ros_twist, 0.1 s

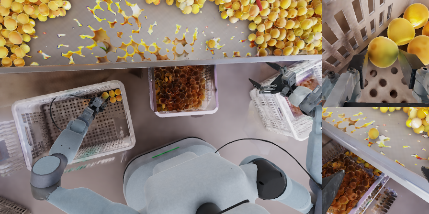R 304 -447 531, 75 30 -59, 39 -92 3, 101. L 452 217 30, 43 -56 -71, -79 -61 0, 39. Camera 348 91 1318, -6 -13 -99, -34 -93 15

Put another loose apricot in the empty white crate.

right_twist: {linear: {x: 0.000, y: 0.000, z: 0.000}, angular: {x: 0.00, y: 0.00, z: 0.00}}
right_gripper: {position: 0.101}
left_twist: {linear: {x: 0.006, y: -0.006, z: 0.004}, angular: {x: 0.00, y: 0.00, z: 0.00}}
left_gripper: {position: 0.036}
